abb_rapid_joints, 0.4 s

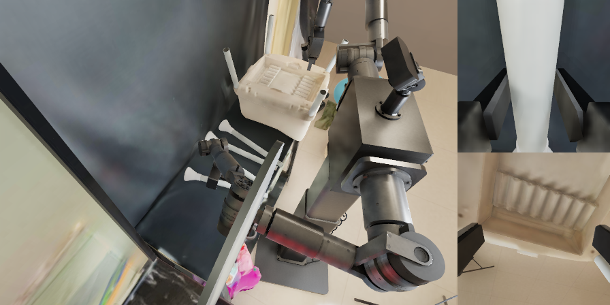R joints 78 25 -42 -120 130 105 49, 176 -492 371, -1 -1 -100, -1 -100 1, 80. L joints -5 102 40 -55 69 -55 -58, 520 20 27, 17 -2 -98, 7 100 -1, 28. Camera 337 602 1076, 11 -58 -80, -98 -20 0
T_ROB_R: MoveAbsJ [78.5,25.0,-42.1,-119.7,129.9,105.0,48.8], vmax, fine, tool0;
T_ROB_R: g_MoveTo 80.0;
T_ROB_L: MoveAbsJ [-4.7,102.2,40.0,-54.6,68.9,-54.8,-57.9], vmax, fine, tool0;
T_ROB_L: g_MoveTo 28.1;

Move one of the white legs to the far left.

T_ROB_L: MoveAbsJ [-5.6,101.8,39.6,-55.4,68.8,-55.2,-57.9], vmax, fine, tool0;
T_ROB_L: g_MoveTo 0.0;
